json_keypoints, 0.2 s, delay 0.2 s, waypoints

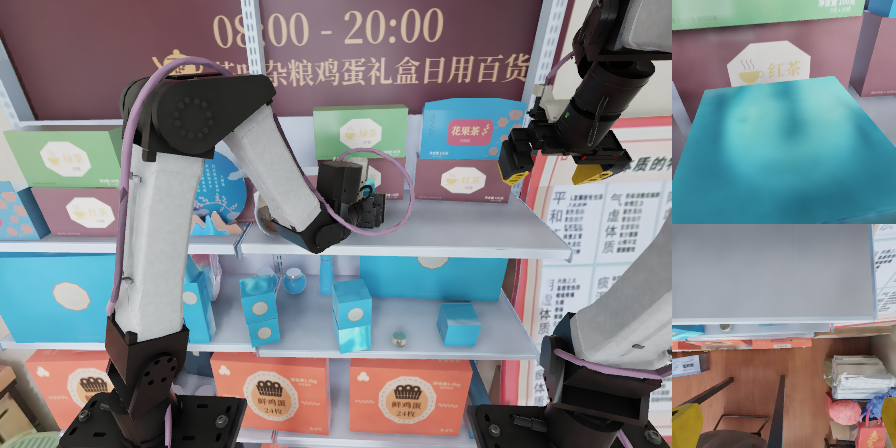R 273 -296 479, 48 0 -88, 0 -100 0, 94. L 424 -3 373, 96 -20 -19, -20 -98 1, 73. Camera -246 0 670, 88 6 -47, 5 -100 -2
{"right": {"points": [214.5, -295.9, 583.6, 272.3, -238.7, 478.4, 272.8, -353.1, 478.7]}, "left": {"points": [308.4, 20.4, 395.1, 414.7, -48.8, 372.8, 433.2, 42.6, 372.2]}}

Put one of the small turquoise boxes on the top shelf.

{"right": {"points": [220.8, -296.8, 516.0, 281.8, -240.1, 412.4, 280.3, -354.5, 412.0]}, "left": {"points": [306.1, 21.0, 380.5, 415.7, -27.8, 353.5, 426.2, 25.1, 354.6]}}
